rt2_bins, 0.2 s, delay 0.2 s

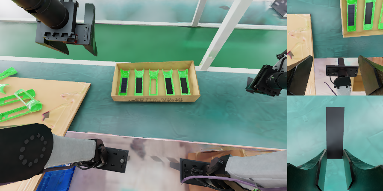R 360 -408 92, 58 -16 -80, -34 -94 -6, 30. L 277 258 312, 44 1 -90, 3 -100 0, 87. Camera 23 28 549, 46 8 -88, 13 -99 -2

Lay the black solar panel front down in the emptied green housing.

0 127 142 132 130 127 132 187 128 128 128 128 128 128 0
